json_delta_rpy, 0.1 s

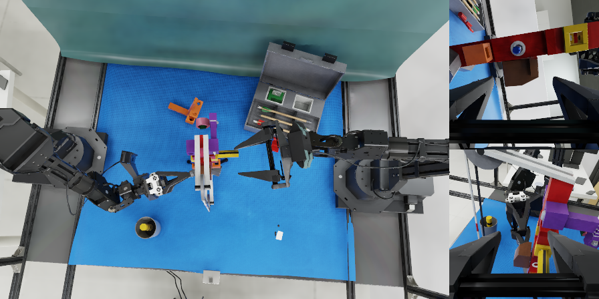R -34 -55 338, -20 96 -20, 97 23 12, 52. L -52 89 184, 42 -91 3, -15 -3 99, 65. Camera -195 -21 1047, 25 1 -97, 8 -100 1

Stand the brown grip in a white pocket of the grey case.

{"right": {"position": {"x": 3.8, "y": 0.9, "z": -2.8}, "rotation": {"roll": -0.4, "pitch": 0.3, "yaw": -0.4}}, "left": {"position": {"x": -0.9, "y": -0.7, "z": -0.7}, "rotation": {"roll": -0.3, "pitch": 0.4, "yaw": 0.0}, "grip": 1.00}}
